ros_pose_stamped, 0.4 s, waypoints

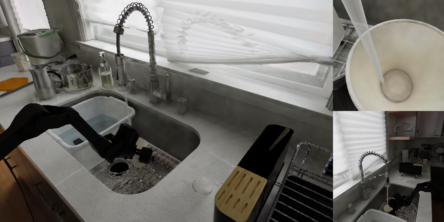R 592 6 -144, 73 22 -65, 30 -95 1, 79. Camera 134 -587 513, 63 57 -52, 66 -75 -2
pose: {position: {x: 0.5922, y: 0.0061, z: -0.1438}, orientation: {x: -0.898, y: -0.139, z: -0.413, w: 0.058}}
gripper: {position: 0.0791}

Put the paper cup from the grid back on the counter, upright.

pose: {position: {x: 0.5914, y: 0.0039, z: -0.1357}, orientation: {x: -0.898, y: -0.139, z: -0.413, w: 0.058}}
gripper: {position: 0.0740}
